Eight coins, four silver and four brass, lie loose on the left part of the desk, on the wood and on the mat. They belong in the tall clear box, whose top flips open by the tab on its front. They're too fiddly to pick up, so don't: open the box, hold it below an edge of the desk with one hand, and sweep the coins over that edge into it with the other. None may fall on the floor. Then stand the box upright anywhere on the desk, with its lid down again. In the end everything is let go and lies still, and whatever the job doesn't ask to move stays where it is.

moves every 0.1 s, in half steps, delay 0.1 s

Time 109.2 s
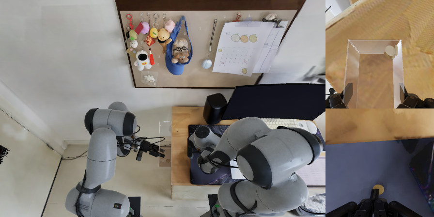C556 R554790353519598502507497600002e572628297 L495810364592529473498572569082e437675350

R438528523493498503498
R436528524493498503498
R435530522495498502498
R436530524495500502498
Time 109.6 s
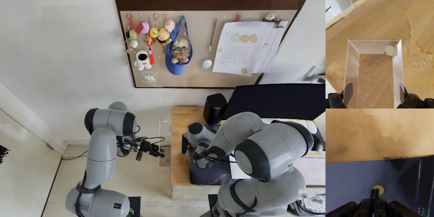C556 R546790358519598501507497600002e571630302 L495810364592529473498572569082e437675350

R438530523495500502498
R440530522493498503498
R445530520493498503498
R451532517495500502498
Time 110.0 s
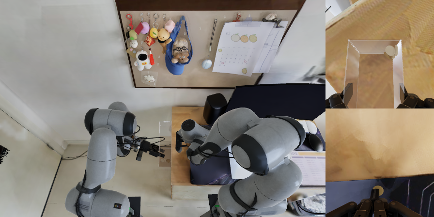C556 R538790363519598501507497600002e570631307 L495810364592529473498572569082e437675350

R456532515495500502498
R462532513
R465532511495498502498
R469532514
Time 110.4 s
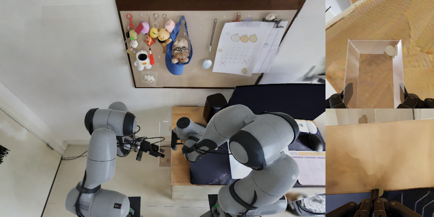C556 R532790365518598501507498600002e569633311 L495810364592529473498572569082e437675350

R471532513
R472530515
R466530517
R464530518495500504498
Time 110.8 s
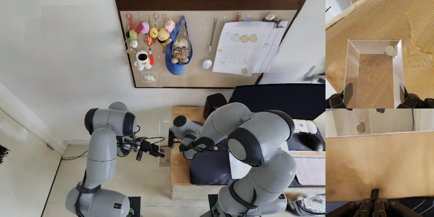C556 R528791368518598501507498600002e569635315 L495810364592529473498572569082e437675350

R456530524494500507498
R452530526495500509498
R447530528494500511498
R443530530494500511498
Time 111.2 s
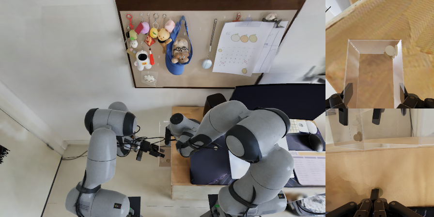C556 R522791372515599501506498600002e568636318 L495810364592529473498572569082e437675350

R440530529492500512498
R440530529492502512498
R438530523492502512498
R436528519491500510498
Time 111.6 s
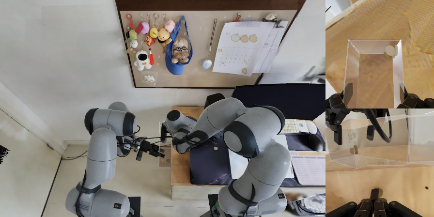C556 R514791377510599501507498600002e567639322 L495810364592529473498572569082e437675350

R434526514492500508498
R432526508492500506498
R431524507493500505498
R431522507493502503498
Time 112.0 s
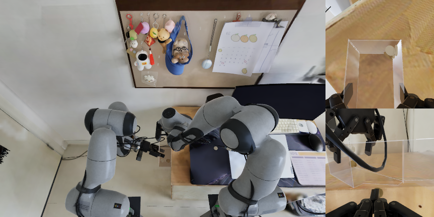C556 R504791378507600500506499600002e565642326 L495810364592529473498572569082e437675350

R446502506495502502498
R458482508495502502498
R493458510
R525442511
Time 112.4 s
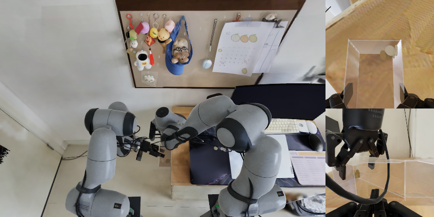C556 R495790378506600498507502600002e563643327 L495810364592529473498572569082e437675350

R566450506500500496498
R599460502502498490498
R608476492502498490498
R615484482501496488498
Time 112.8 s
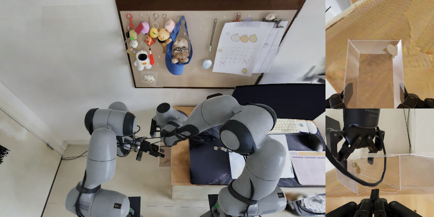C556 R502784379508600497508502600002e565640323 L495810364592529473498572569082e437675350

R617486479501496488498
R614486480503496488498
R619484482504498489498
R622484483504498489498
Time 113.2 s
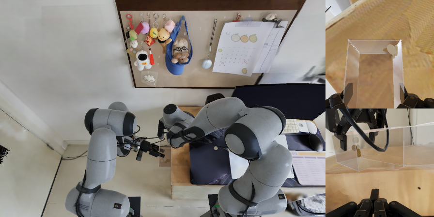C556 R515784376513599497508502600002e568636318 L495810364592529473498572569082e437675350

R618484485505498491498
R619486487504496494498
R618486485505496496498
R612488486
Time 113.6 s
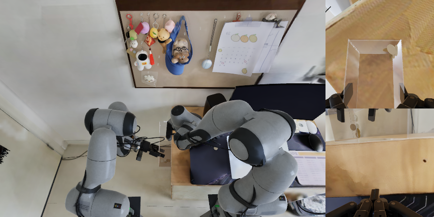C556 R530783374518598497508502600002e570633312 L495810364592529473498572569082e437675350

R614488485
R615488484
R611488484
R613488483
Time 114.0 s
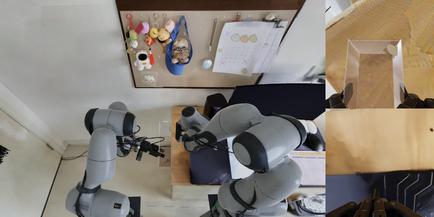C556 R544783372518598496508502600002e572631306 L495810364592529473498572569082e437675350

R613488483
R608488483
R607488481
R603488481
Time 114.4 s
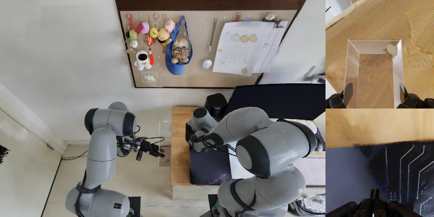C556 R558783370518598496508502600002e574629301 L495810364592529473498572569082e437675350

R593488483
R580488484
R568488485
R558488488
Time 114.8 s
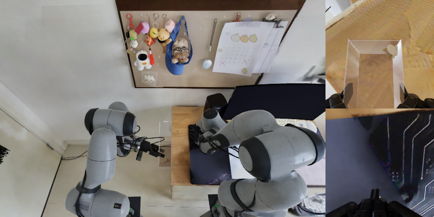C556 R568783369518598497508502600002e575628298 L495810364592529473498572569082e437675350

R550490489
R544490491
R542490490
R540490491
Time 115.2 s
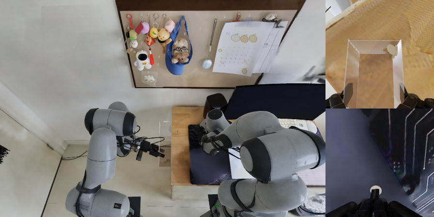C556 R572783368518598497508502600002e576628297 L495810364592529473498572569082e437675350

R542490490
R542490490504496500498
R536490493504496500498
R530490493504496500498
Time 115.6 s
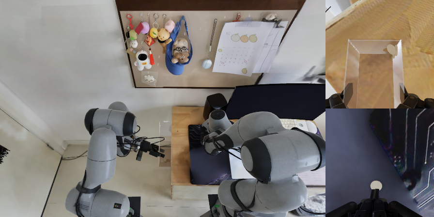C556 R575783367518598496508502600002e576628296 L495810364592529473498572569082e437675350

R524490494504496500498
R521490493504496500498
R521490493504496500498
R521490493504496500498
R521490493504496500498
R521490493504496500498
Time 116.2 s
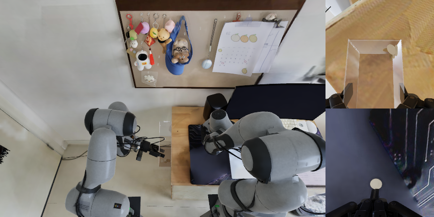C556 R576783367518598497508502600002e576628296 L495810364592529473498572569082e437675350

R519492494
R513494494
R505496498
hold
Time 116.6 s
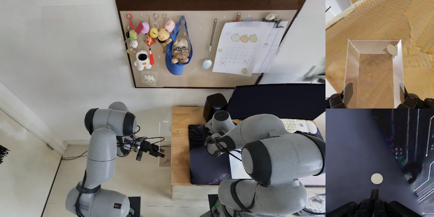C556 R578782366518598498507500600002e576627293 L495810364592529473498572569082e437675350

hold
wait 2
R492512501
R487522499496502502498
R487534499
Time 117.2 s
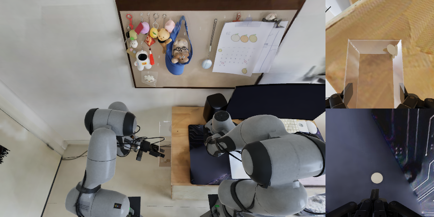C556 R578782366518598499506500600002e576627293 L495810364592529473498572569082e437675350

R487544499
R486548502
R488552503
R489548505
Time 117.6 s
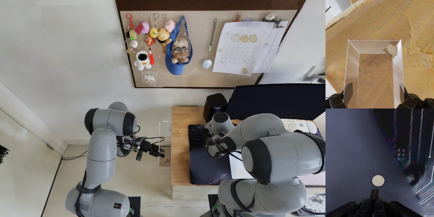C556 R578785366518598499506500600002e577628296 L495810364592529473498572569082e437675350

R492546508
R494542511
R493540514
R489538516
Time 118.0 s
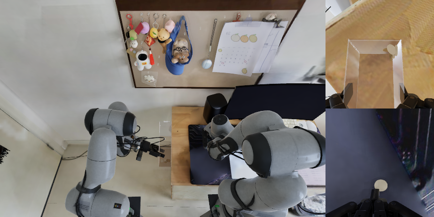C556 R578788364518598498506501600002e578628300 L495810364592529473498572569082e437675350

R486536517
R478532519
R470528520
R458526523
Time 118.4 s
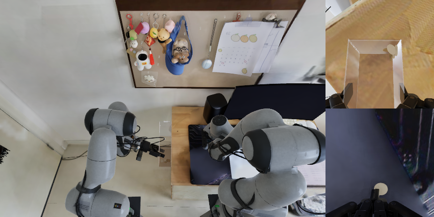C556 R577790365518598498507501600002e579629302 L495810364592529473498572569082e437675350

R447524523
R433526521
R427526519
R425526518
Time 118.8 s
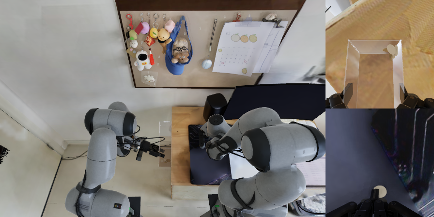C556 R572790367517599499506500600002e578630304 L495810364592529473498572569082e437675350

R425528518495502498498
R424528516493502499498
R424528516493504499498
R423530514493504499498
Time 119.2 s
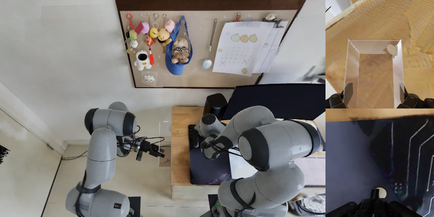C556 R562790369518598500505499600002e576631307 L495810364592529473498572569082e437675350

R421530513493504499498
R421530513494504501498
R418530512494504501498
R420530511492506501498
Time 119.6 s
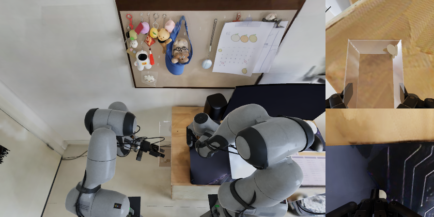C556 R553790371518598501504499600002e575632309 L495810364592529473498572569082e437675350

R420528511491506500498
R419526514494506501498
R416526513494506501498
R500500500500500500498
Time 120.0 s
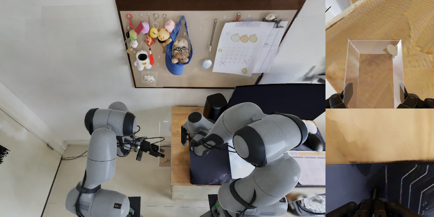C556 R547790372518598500504499600002e574632311 L495810364592529473498572569082e437675350

R500500500
R512502497
R508500499
R503500497
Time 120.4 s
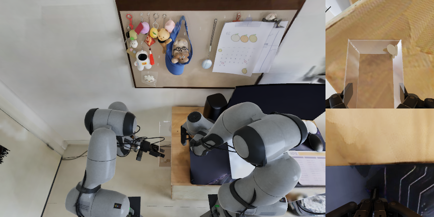C556 R547790372517598500504499600002e574633311 L495810364592529473498572569082e437675350

hold
hold
R500484496
R501466497
R515462495
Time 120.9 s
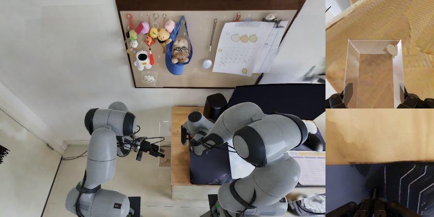C556 R547789372516599500504500600002e574632310 L495810364592529473498572569082e437675350

R527464492498502496498
R536472488
R527484488
R521492488497502497498
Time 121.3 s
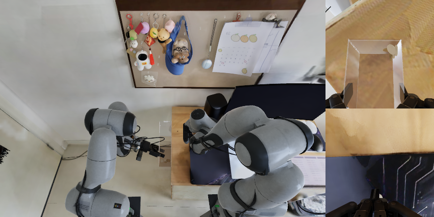C556 R551784372517599500505499600002e573630305 L495810364592529473498572569082e437675350

R517498490
R517500490495502498498
R520500491
R521500493495504498498
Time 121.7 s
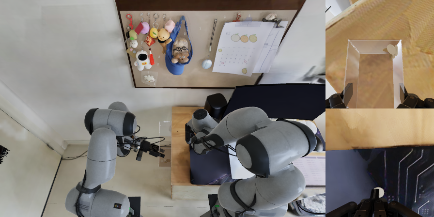C556 R554784371517599499506500600002e574630303 L495810364592529473498572569082e437675350

R522498495
R517498495
R511498495
R507498495
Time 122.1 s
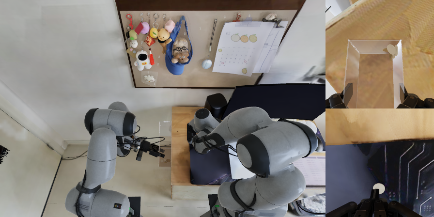C556 R556785371517599498507501600002e574629303 L495810364592529473498572569082e437675350

R505498496
R505496496
R503496497
R504498498
hold
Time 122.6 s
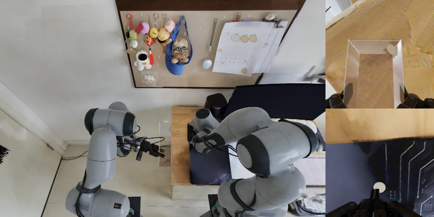C556 R556784371517598497507501600002e574629303 L495810364592529473498572569082e437675350

hold
hold
hold
hold
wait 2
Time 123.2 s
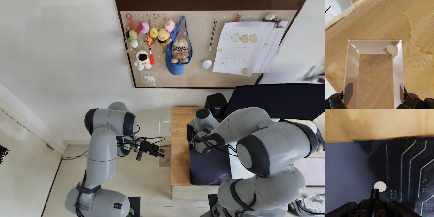C556 R557784370518598497507502600002e574629303 L495810364592529473498572569082e437675350

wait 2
R507502506
R514504507
R519506509
R519508509
R517514508
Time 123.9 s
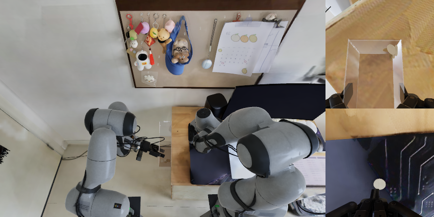C556 R559784371518598496508502600002e574629303 L495810364592529473498572569082e437675350

R512518508
R508524508
R505528507
R500528504
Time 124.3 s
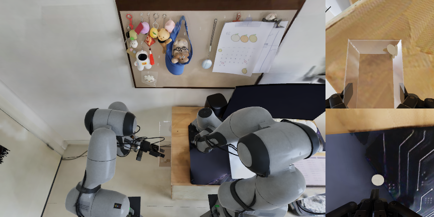C556 R561784371519598497507502600002e575629303 L495810364592529473498572569082e437675350

R497528503
R493528503
R493528503
R493526503
R493526503
R493526505
R493526505
R493526505
R491526504
R491526504
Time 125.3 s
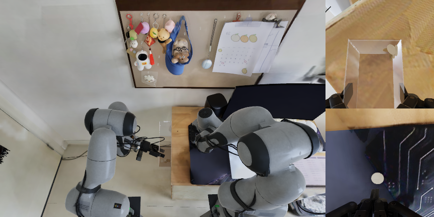C556 R561785372519598497507502600002e575630303 L495810364592529473498572569082e437675350

R493524503
R495520502
R495518504
R493516505
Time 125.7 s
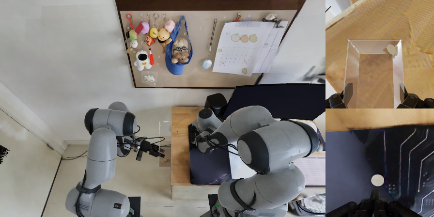C556 R561786371518598497507502600002e575630305 L495810364592529473498572569082e437675350

R493516505
R493516505
R493516505
R493516505
R495514504
R495510504
R498506505
